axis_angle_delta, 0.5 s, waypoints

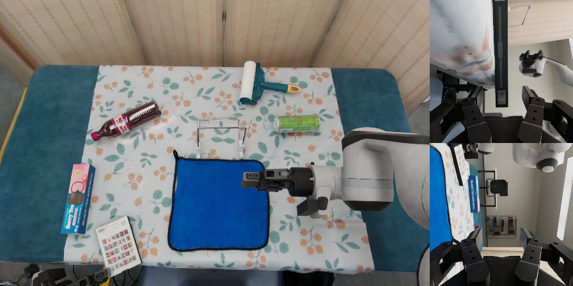R 400 -96 183, 2 100 0, 0 0 100, 55. L 173 288 10, 46 -89 -1, -1 -1 100, 55. Camera 215 -20 853, 39 1 -92, 1 -100 -1

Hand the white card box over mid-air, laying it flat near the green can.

right position: 0.0 0.0 0.0; rotation: 0.97 0.25 0.07 0.1; gripper: 5.5
left position: 0.5 -1.0 0.1; rotation: 0.81 0.55 0.19 0.6; gripper: 0.0
